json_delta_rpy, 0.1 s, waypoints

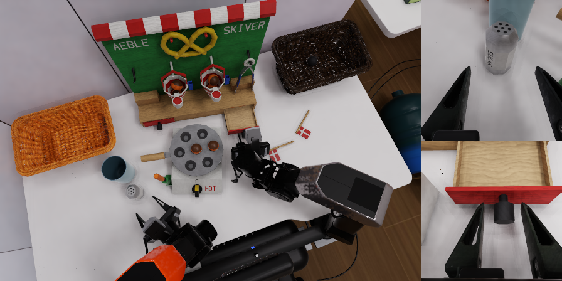R 353 -158 22, 86 -14 -49, -16 -99 0, 34. L 235 195 60, 85 46 -25, 48 -87 4, 63. Camera 158 28 845, 26 -9 -96, -33 -95 0

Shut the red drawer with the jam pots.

{"right": {"position": {"x": 1.9, "y": -0.7, "z": 2.0}, "rotation": {"roll": -0.1, "pitch": -0.6, "yaw": -0.1}, "grip": 0.12}, "left": {"position": {"x": 0.1, "y": 0.0, "z": 0.0}, "rotation": {"roll": -0.1, "pitch": -0.2, "yaw": 0.3}}}
